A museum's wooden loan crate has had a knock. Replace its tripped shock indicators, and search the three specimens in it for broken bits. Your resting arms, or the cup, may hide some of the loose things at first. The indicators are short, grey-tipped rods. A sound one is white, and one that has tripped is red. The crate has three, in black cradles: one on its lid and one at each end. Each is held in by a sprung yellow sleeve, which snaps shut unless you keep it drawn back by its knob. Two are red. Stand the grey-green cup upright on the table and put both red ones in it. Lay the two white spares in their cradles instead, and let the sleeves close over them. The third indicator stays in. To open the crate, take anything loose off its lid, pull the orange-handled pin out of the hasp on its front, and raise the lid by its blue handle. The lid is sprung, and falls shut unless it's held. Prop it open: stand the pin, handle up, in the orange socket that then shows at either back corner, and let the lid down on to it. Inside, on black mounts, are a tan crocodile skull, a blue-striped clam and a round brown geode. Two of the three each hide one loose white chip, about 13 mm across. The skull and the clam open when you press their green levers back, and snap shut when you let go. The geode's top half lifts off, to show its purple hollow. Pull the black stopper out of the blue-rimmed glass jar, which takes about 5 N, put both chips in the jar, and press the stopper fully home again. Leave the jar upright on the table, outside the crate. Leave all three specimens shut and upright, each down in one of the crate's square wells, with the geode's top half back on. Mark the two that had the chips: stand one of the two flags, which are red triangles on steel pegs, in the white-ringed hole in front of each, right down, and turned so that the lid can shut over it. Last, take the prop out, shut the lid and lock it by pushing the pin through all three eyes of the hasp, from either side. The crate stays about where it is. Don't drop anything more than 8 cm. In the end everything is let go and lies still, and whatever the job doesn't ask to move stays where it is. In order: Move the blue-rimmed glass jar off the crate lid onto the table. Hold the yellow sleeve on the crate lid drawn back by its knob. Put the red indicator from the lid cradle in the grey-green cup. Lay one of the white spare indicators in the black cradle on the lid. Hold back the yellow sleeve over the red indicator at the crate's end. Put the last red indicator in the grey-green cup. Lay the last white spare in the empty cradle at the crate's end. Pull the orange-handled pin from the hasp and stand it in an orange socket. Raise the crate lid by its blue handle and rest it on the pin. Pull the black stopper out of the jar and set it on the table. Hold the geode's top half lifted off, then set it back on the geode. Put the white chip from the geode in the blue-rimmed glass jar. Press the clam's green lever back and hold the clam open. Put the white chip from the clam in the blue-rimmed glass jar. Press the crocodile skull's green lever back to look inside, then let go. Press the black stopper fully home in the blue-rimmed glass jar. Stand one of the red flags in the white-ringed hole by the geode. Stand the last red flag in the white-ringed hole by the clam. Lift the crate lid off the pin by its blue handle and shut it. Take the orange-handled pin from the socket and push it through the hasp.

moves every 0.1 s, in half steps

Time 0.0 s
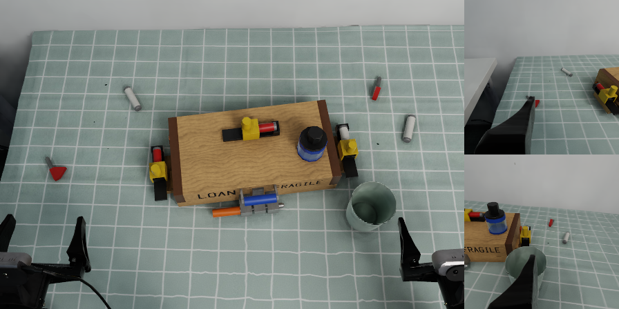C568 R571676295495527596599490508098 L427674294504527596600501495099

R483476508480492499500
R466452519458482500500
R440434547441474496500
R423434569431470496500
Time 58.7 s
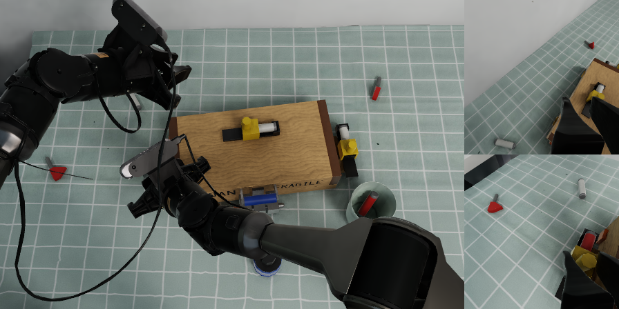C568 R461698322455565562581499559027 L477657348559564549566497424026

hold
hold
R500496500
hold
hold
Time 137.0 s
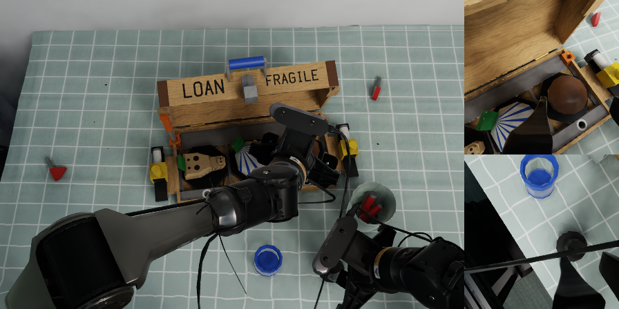C568 R538700279470593519551499586035 L525694329528577557591496460073

L498488500
L498488500
L498488502
L498488500
L503500510
L509512519502498498500
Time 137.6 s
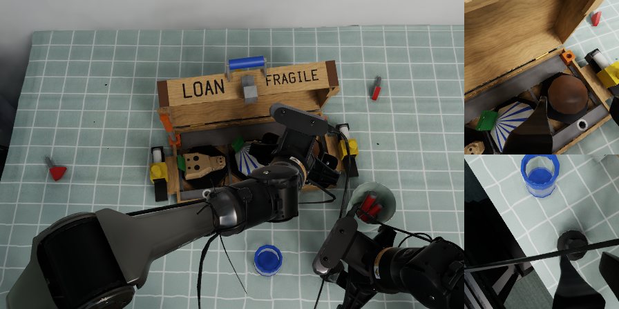C568 R538700279470594519551499586035 L525695329528577557592497460073

L511520523
L513522524
L513518524
L513512524
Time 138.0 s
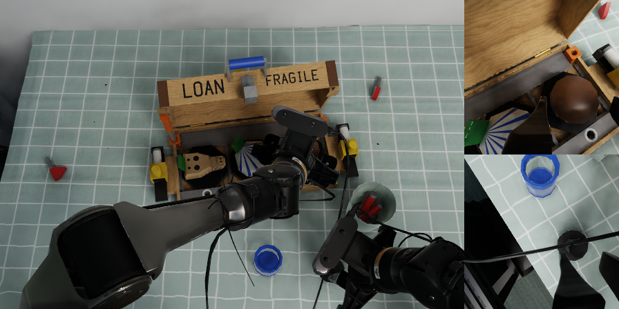C568 R538700279470594519551499586035 L526701331528578557592496460073

L511504521
L510498517
L508490513
L508486511
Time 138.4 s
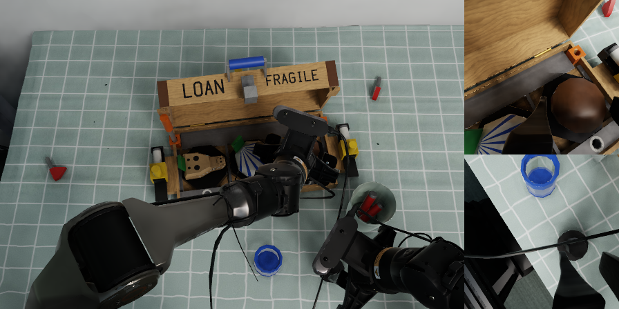C568 R538700279470594519551499586035 L527704333528577557592496460073

L503488508504498499500
L499492504
L499492504
L500492502
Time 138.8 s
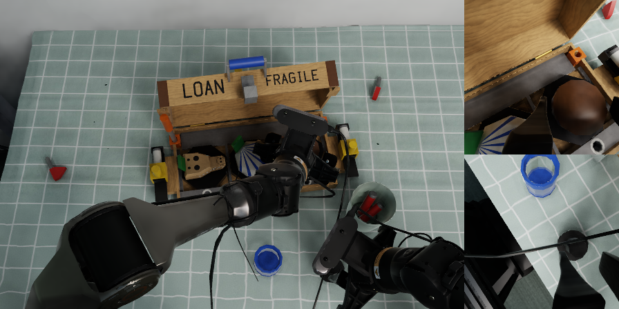C568 R538700279470594519551499586035 L527704333528577558592496460073

L500492502
L500494500
L500494500
L500494500
L500494500
L500494500
L500494500
L500494500
